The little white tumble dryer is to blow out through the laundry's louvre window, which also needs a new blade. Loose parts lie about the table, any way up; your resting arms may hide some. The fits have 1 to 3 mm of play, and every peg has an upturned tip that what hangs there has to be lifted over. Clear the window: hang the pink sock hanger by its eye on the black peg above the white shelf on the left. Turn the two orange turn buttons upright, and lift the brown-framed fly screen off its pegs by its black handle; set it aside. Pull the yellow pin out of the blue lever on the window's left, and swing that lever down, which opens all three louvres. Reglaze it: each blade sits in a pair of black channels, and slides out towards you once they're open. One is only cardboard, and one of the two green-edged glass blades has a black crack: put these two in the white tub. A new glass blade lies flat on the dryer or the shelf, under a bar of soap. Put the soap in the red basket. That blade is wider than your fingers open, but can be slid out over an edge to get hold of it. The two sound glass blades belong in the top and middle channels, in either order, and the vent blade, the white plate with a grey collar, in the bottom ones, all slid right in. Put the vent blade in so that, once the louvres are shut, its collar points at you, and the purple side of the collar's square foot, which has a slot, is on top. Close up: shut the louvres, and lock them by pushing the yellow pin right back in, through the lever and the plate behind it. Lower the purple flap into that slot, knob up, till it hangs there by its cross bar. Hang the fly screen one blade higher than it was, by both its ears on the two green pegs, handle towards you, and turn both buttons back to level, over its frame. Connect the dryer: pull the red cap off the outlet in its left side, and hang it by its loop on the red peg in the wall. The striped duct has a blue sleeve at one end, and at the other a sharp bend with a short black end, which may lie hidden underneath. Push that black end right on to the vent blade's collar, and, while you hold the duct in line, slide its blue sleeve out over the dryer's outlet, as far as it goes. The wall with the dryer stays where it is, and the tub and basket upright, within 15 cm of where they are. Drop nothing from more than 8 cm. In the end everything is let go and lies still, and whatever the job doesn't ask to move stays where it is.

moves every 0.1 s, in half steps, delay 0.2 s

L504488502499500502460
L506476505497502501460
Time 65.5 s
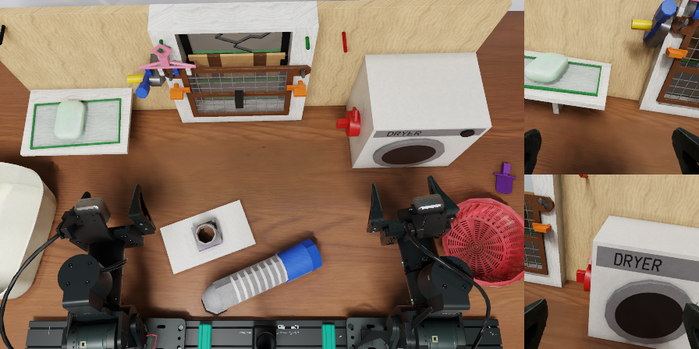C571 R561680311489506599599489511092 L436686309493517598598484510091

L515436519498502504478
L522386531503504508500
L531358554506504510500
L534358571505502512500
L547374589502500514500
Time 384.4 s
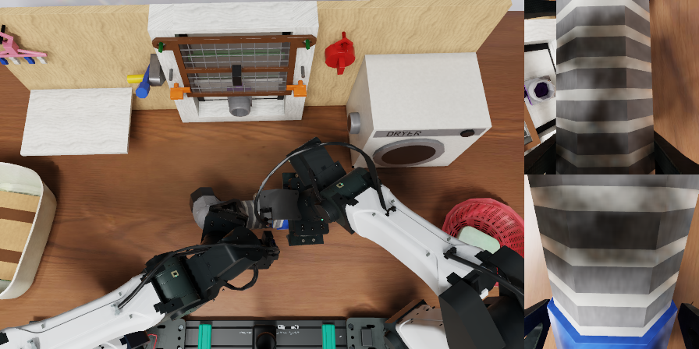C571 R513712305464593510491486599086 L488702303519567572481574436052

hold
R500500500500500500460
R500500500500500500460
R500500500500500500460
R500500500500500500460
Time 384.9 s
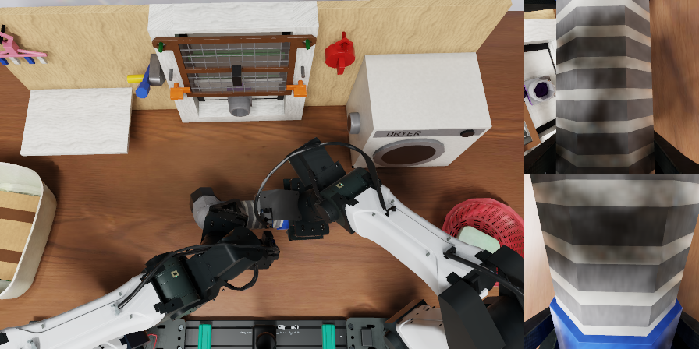C571 R514712304464593510492487599061 L488702303519567572481574436052

R500500500500500500460
R500500500500500500460
L501500498500502500530
L501500498500502500530
L501500498499502502524
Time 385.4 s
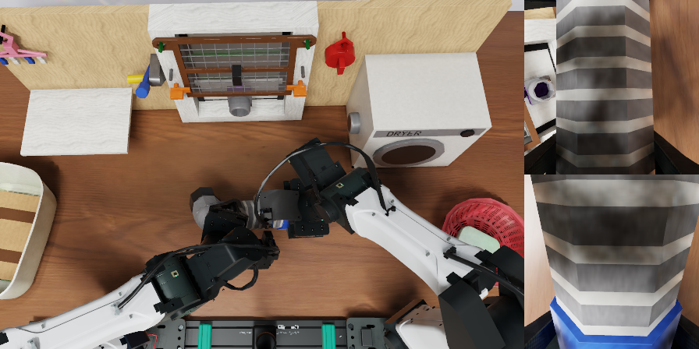C571 R514712304464593510492487599058 L488702303519567572481574436054

R496494503
R495492502
R495492502
R495492502
R495492502
R495494502
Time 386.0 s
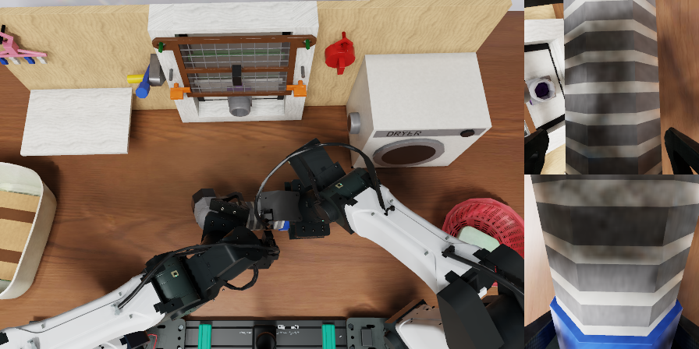C571 R514713304466594509492487599058 L488702303519567572481574436081

R495494502
R495494502
R495494502
R496494503
R496494503
R496494503
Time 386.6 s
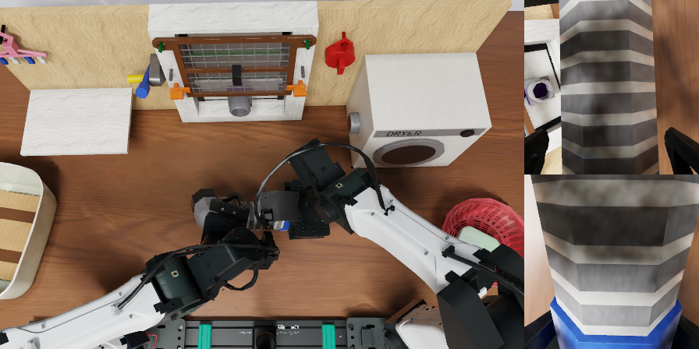C571 R514713304465593509492487599058 L488702302519567572481574436081

R498494504
R498494504
R498494504 L497486487
R498496504 L495474475
R498496504 L491452460503498495500
R498498504 L494432450505496489500
R498496504 L495436462507492486500
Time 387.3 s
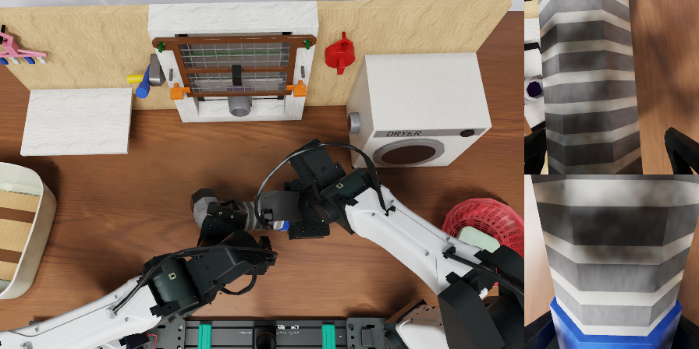C571 R514713304465593509492487599058 L486703300517570570477571434081

R499498502 L498448477508490484500
L497468492508488488500
L498482499506490492500
L498486504506492492500
L498488504505494494500
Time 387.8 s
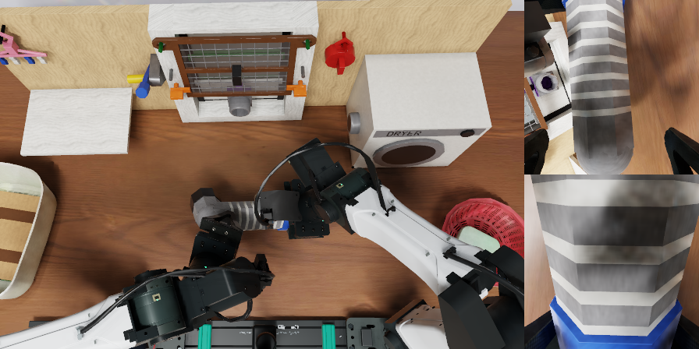C571 R514712304465593509492487599058 L485694292519569570477572435081

L499490502504496496500
L499490502504496496500
L499492502504496496500
L499494502
hold
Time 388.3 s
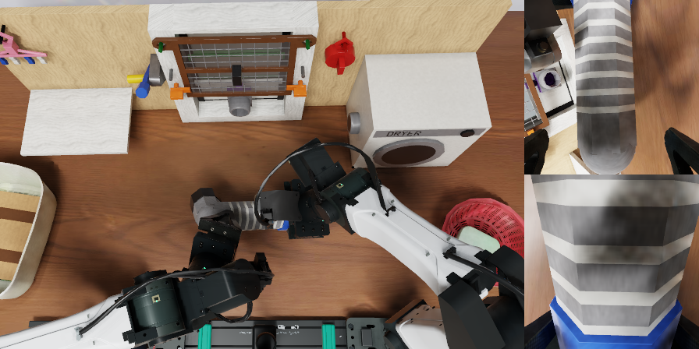C571 R514712304465593509492487599058 L485693292519568571480574435081

hold
hold
hold
R504502513508502497490 L499494497488498496500
R509504527515502497490 L495486497479496494500
R528510559534508486490 L482466495455486482500
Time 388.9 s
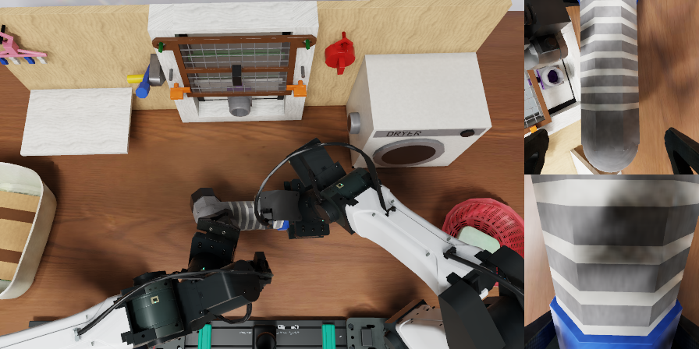C571 R514712305464593510492486599058 L485692292518567572481574436081

R548516583548512475490 L469452495436478472500
R574518593558520465490 L469442500433476455500
R598516599563528456490 L475442501438478442500
R606506587558534456490 L479448505453482434500
R606498574551536456490 L486448511468486430500
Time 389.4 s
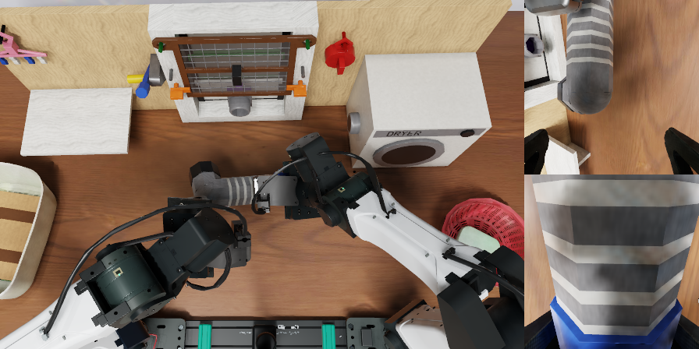C571 R514710320467585540496456590058 L475682295515583554505554416081

R594500559538532461490 L484442523488486427500
R582500555528528467490 L480438535500482424500
R567510541516522472490 L472430546516478420500
R552524526503516477490 L465428552525476419500
R538528513498510481490 L454438542529474416500
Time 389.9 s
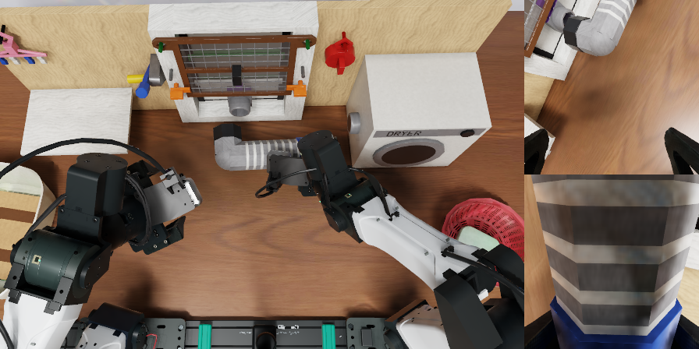C571 R525705336487570570501429571058 L463670304535576555550535421081

R529520510498508486490 L449454530526476412500
R525514508499508488490 L458472512519484413500
R523514507500508491490 L471482496513492417500
R523514507500508491490 L491498487503502432500
R523514507498508490490 L502504483497508445500
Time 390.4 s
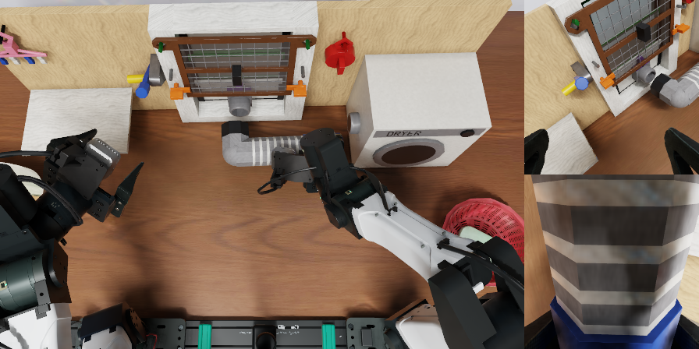C571 R528706338492570571499429570058 L446655316541535585583524450081

R521514504497508492490 L512512486494510463500
R513508502500504496490 L513516488494510477500
R506502501 L511518492495510484500
L505518494496508489500
L504520496496506491500
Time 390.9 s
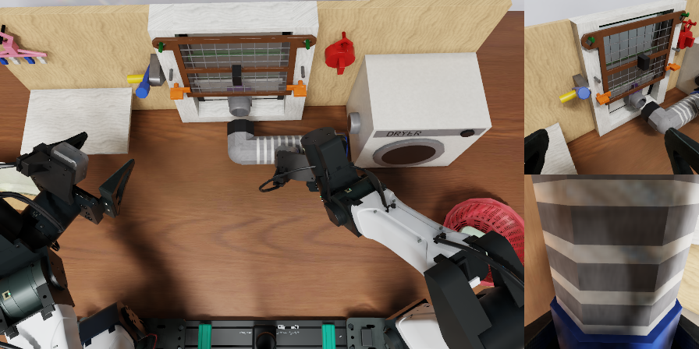C571 R530708339496570571498429570058 L445652315546521586587504452081

L504520497496506494500
L504514497497504496500
L501508498
L500504500
hold
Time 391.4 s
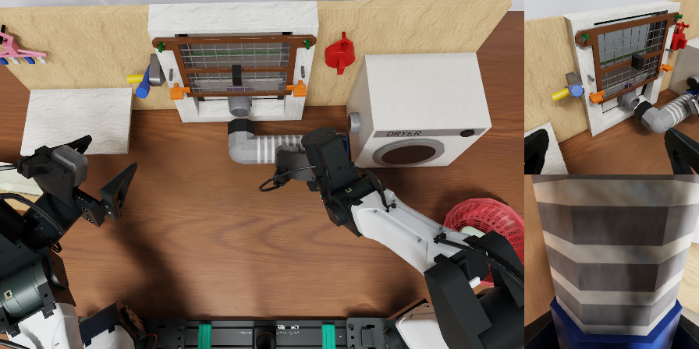C571 R530708339497570571498429570058 L445654314549521585586500450081

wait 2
R499504497
R500504504
R499504511
R499502520498500499490
R494496529
R489488535
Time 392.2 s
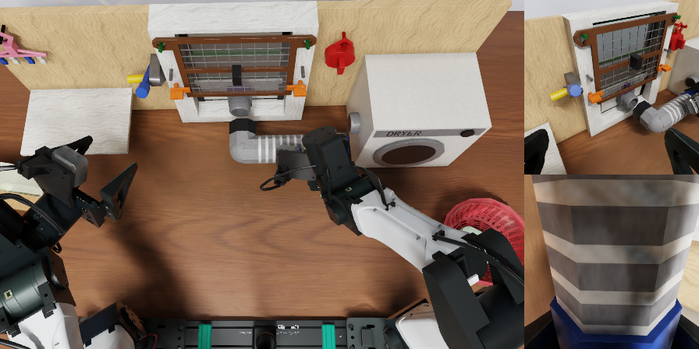C571 R531709340498571571498429571058 L446654314550521584586500449081

R487484534
R488486523
R490488515
R490488511
R488488510
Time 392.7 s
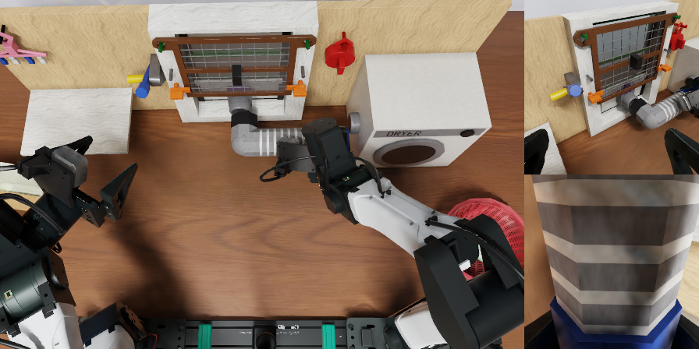C571 R532709344499571571498429571058 L446654314550521584586500449081

R488488510
R488488510
R490490506
R494496504
hold
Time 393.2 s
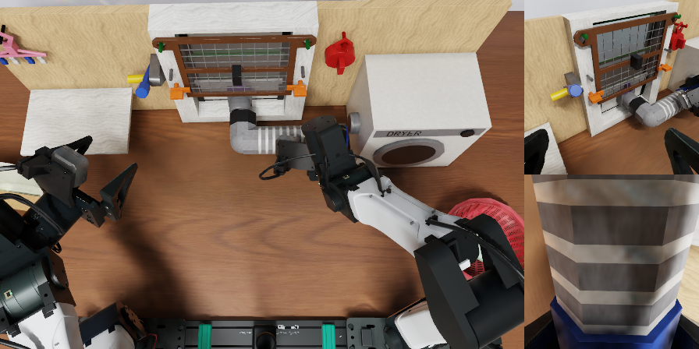C571 R531708345498570571498429570058 L445654314550521584586500449081

hold
hold
hold
R498500504
R496500507
R496498507
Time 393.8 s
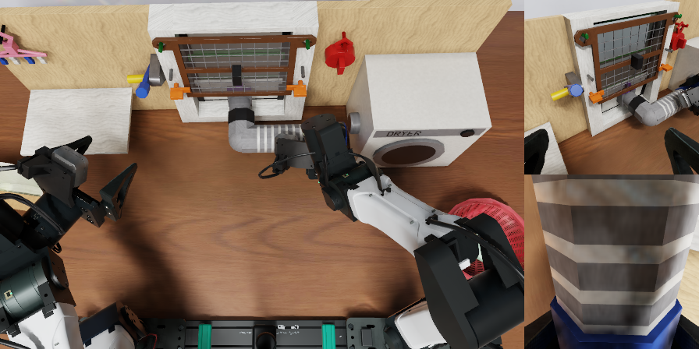C571 R530708345497570571498429570058 L445654314549521584586501449081

hold
hold
hold
hold
R501502503
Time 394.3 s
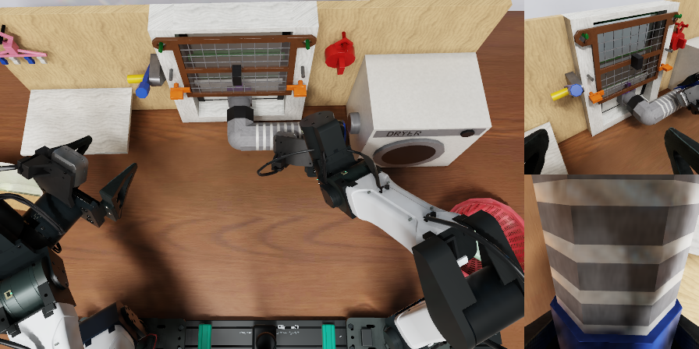C571 R530708346497570571498429570058 L445654314549521584586501449081

R501500507
R501500512
R501500516
R503500515
R503500513
R504500506
R504500504
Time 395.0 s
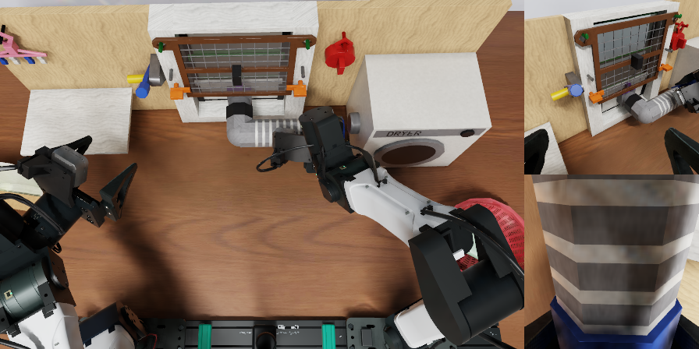C571 R529708348497570571498429570058 L445654314549521584586501449081

R504500502
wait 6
R502500510
R503500517
R503500521
R502500523
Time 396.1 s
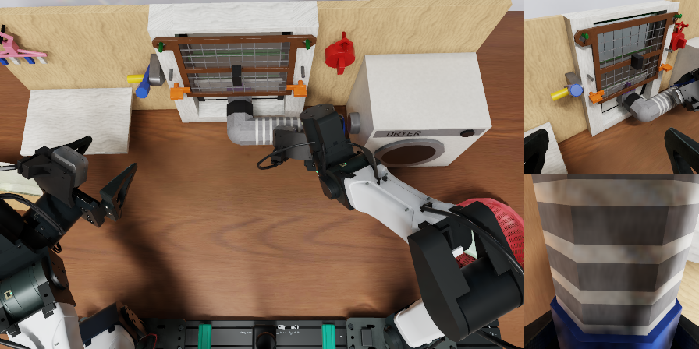C571 R530708350497570571498429570058 L445654314549521584586501449081

R500500513
R499500506
R501500503
hold
hold
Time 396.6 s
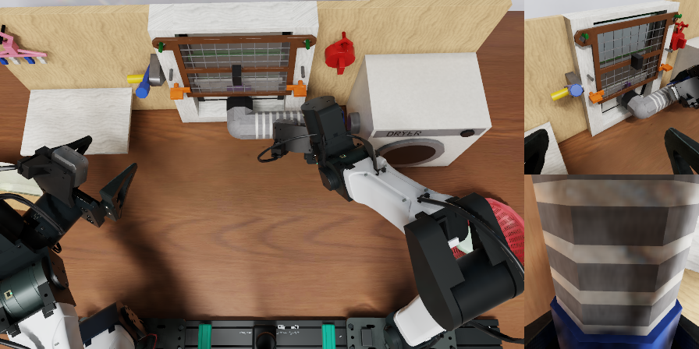C571 R529708353496571571498429570058 L445654314549521584586500449081

R508500502501502498490
R513500502
R518500500502502496490
R522500500
R522498500502504496490
R520500497502506496490
R518500496502506496490
R518500496502506496490
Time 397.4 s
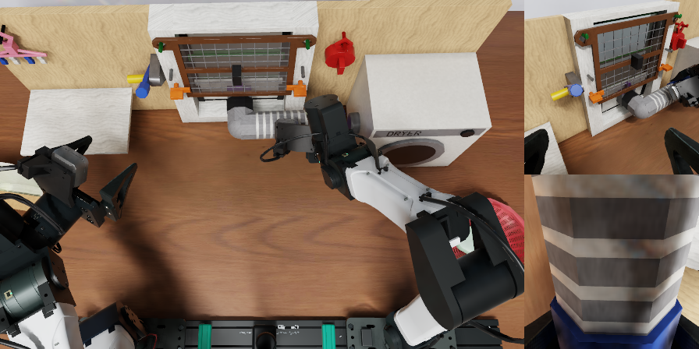C571 R530708353495571571497429571058 L445654314549521584586500449081

R518500496502506496490
R518500496502506496490
R518500496502506496490
R518500496502506496490
R516500495502506496490
R513498497502504496490
R510500498
R505500498
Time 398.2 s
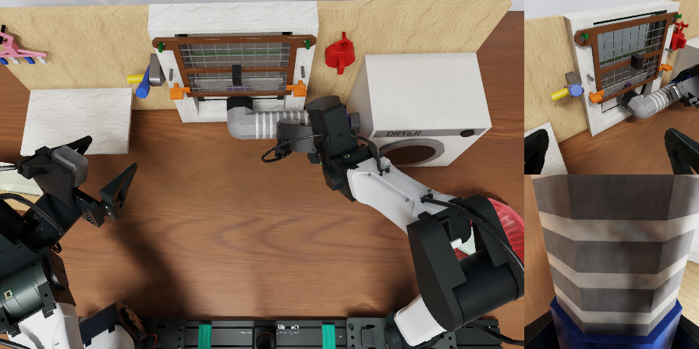C571 R531708353497570571498429570058 L445654314549521584586500449081

R504500500
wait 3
R504502500
R509502500
R513502500
R515502501498502499490
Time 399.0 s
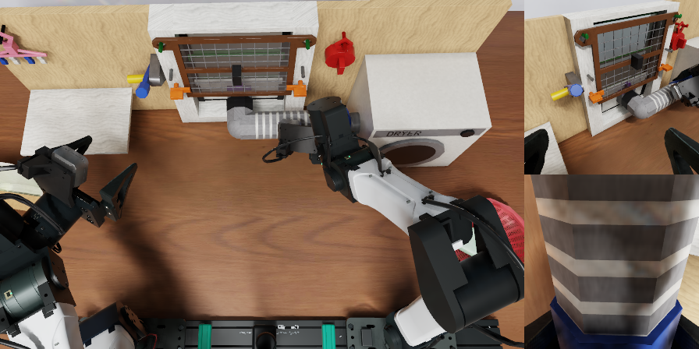C571 R532708353498570572498428570058 L445654314549521584586500449081

R513502500
R513502500
R511502501
R506502501
hold
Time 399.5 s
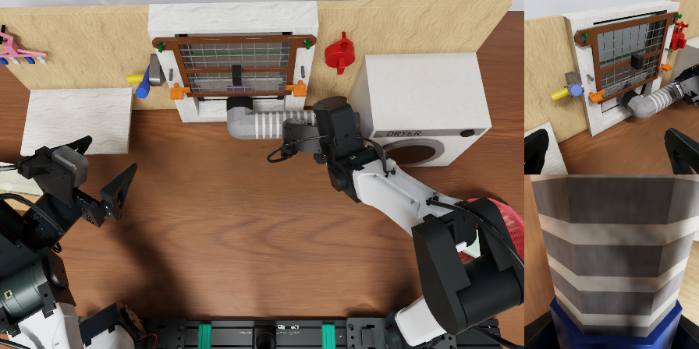C571 R535707353498570572497428570058 L445654314549521584586500449081

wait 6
R506500501
R511500501
R515500501500502500490
R522500500
R522502500500504500490
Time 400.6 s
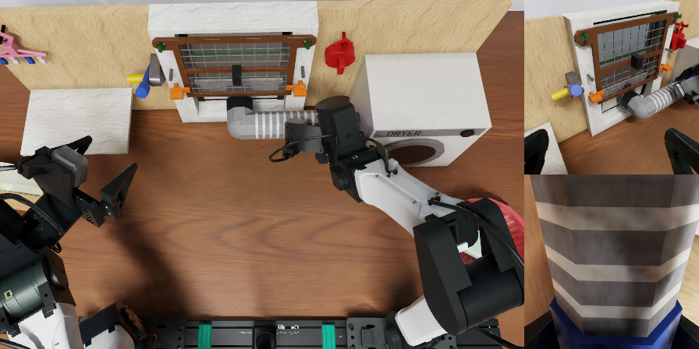C571 R536708353498570571498429570058 L445654314549521584586500449081

R520500501
R513500500
R512500499
R512500499
R512500499
R513500500
R512500499
R512500499
R512500499
R512502499
R512500499
R512502499
R512500499
R512502499
R512500499500504500528
R512500499500504500528
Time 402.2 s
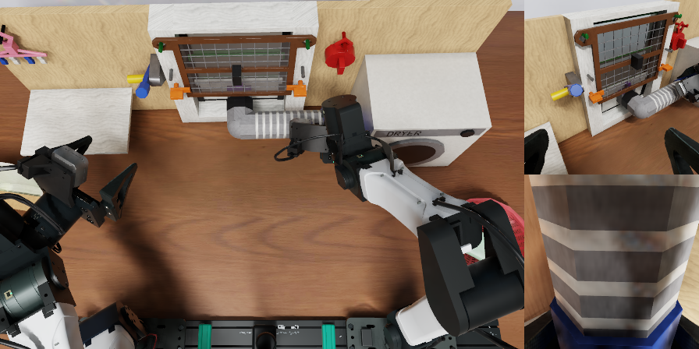C571 R538707353499571571498429571058 L445654314549521584586500449081

R509500500500504500523
R479502494499492502500
R479500494501494503500
R480502495501494503500
R482500495498494504500
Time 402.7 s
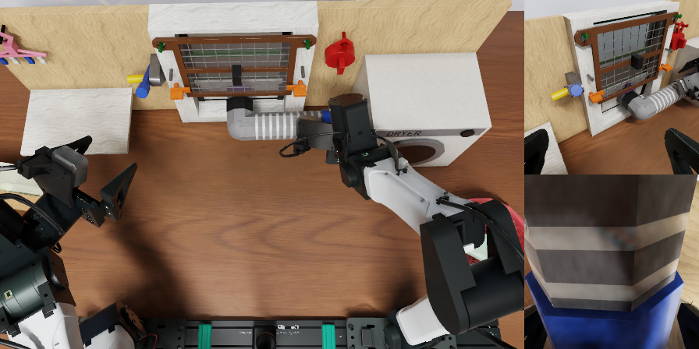C571 R542707354504570571500429570085 L445654314549521584586500449081

R486500497498494504500
R486500497499494502500
R487500498499494502500
R487500498
R491500500
R494500499
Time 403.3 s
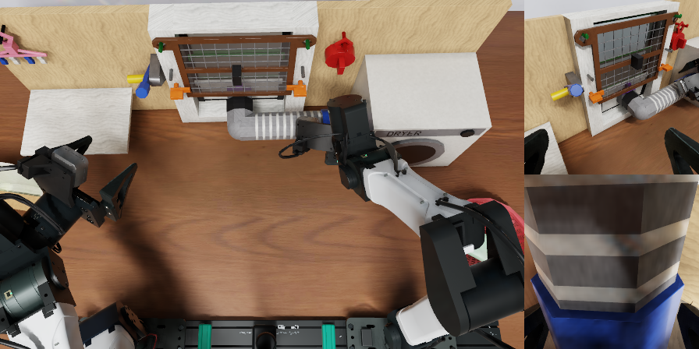C571 R541707353503570571500428570085 L445654314549521584586500449081

R496500500
hold
hold
hold
hold
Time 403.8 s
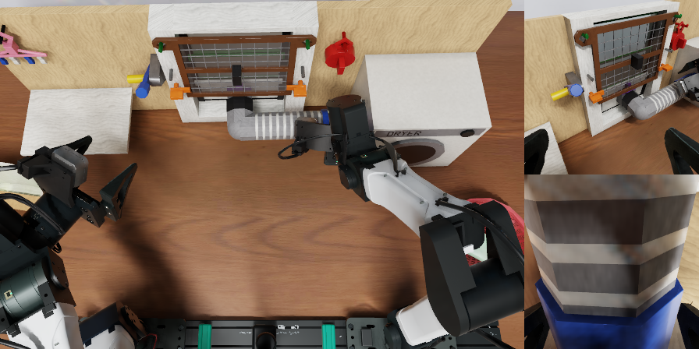C571 R541707353502570571500429570085 L445654314549521584586500449081

R498490490
R497480480
R495466470
R498462461
R497456453499500497500
R494448450500500496500
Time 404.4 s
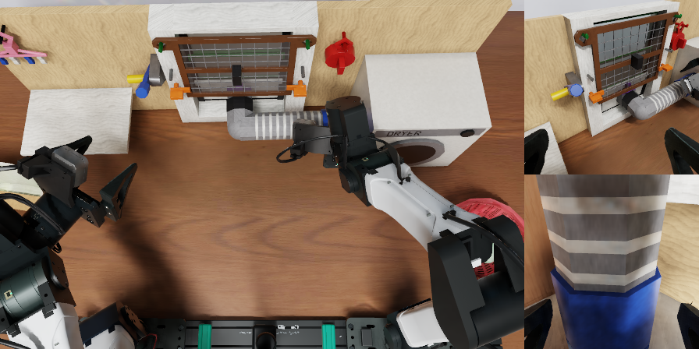C571 R539703350500570571498429570085 L445654314549521584586500449081

R495434453500500491500
R498420456501502489500
R505408480505508498500
R511396501514514507500
R514418512514516512500
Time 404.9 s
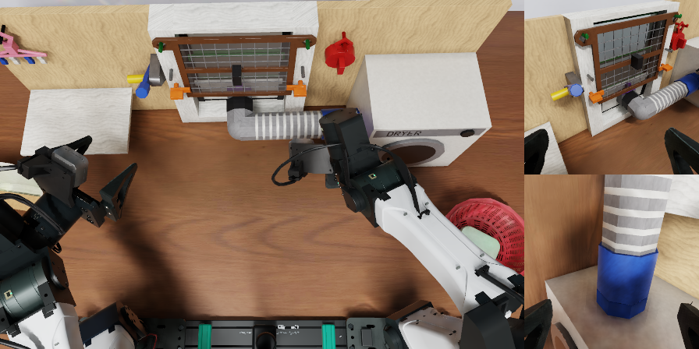C571 R537693336500575566490434574085 L445654314549521584586500449081

R516444513510516512500
R513470513507514508500
R509482513504510504500
R511486514504510504500
R511486514504508504500
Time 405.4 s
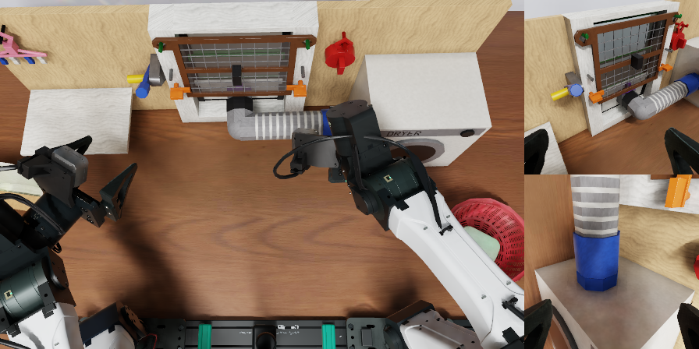C571 R537681335499572570495430571085 L445654314549521584586500449081

R511484514505508503500
R509486513505508503500
R505486512504506502500
R504492509502506501500
R504498506
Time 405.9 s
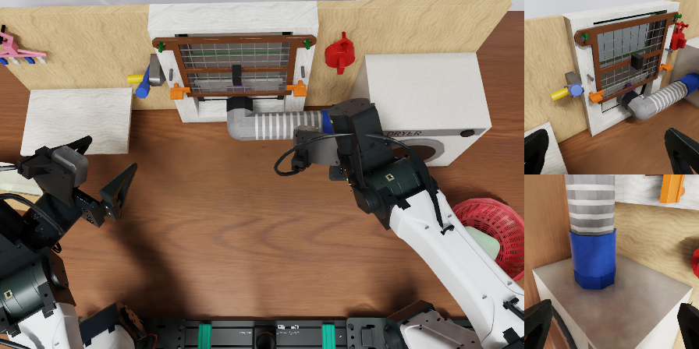C571 R538680336499571571497429571085 L445654314549521584586500449081

R504504502
R502506501
R502506501
R500506500
R501504498
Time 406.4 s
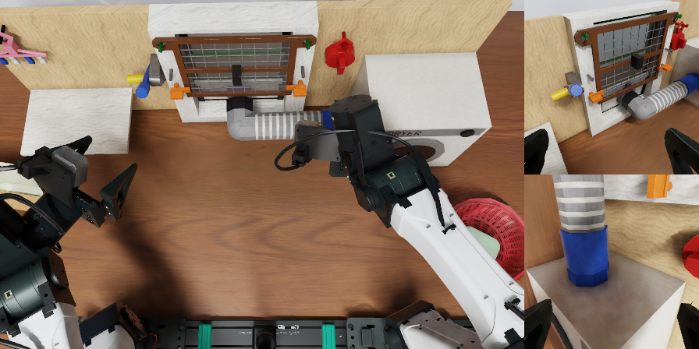C571 R538679337500570572500428570085 L445654314549521584586500449081

hold
hold
hold
L511512505497506496460
L521522511494510495460
L547554526484516492460
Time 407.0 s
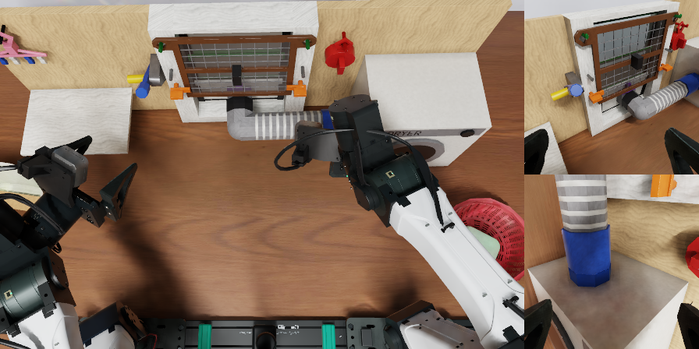C571 R538679337501570571499429570085 L445654314549521584586501449070

L568586539472520488468
L579612547464514491480
L578624549462504496495
L580630545465490502500
L578628544469480509500
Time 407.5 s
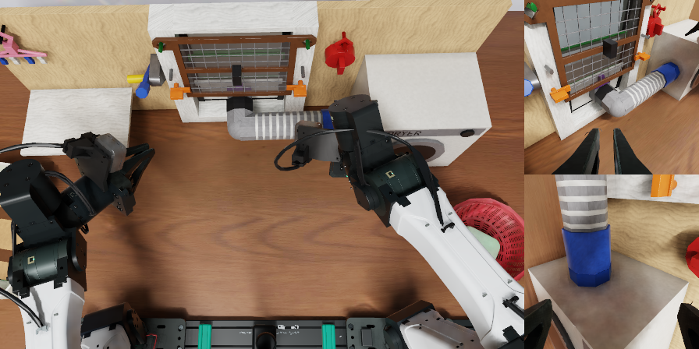C571 R538679337501570571499429570085 L459666320563527572577492436010

L576632541473468513500
L571634541477456515500
L562622533488444514500
L549608532499434515500
L525586526510424512500
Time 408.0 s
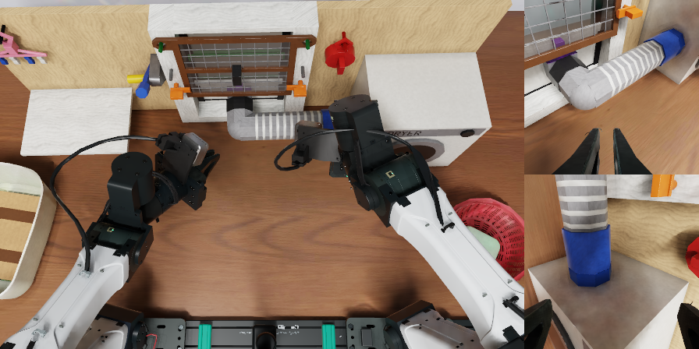C571 R538679337501570571499429570085 L483690327560540569578489439010

L504570522517418506500
L480550517521422504500
L468540515520426501500
L459524533517440502500
L462512553513454502500
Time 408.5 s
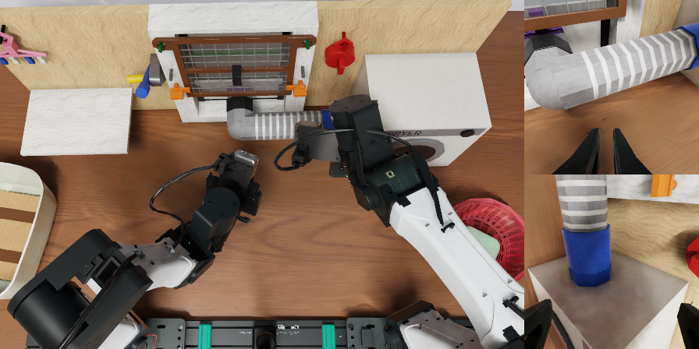C571 R538679337501570571499429570085 L496704330533533588594497466010

L474494556510470498500
L485486548508482497500
L486490531505488498500
L491494518504492497500
L494496512503494499500
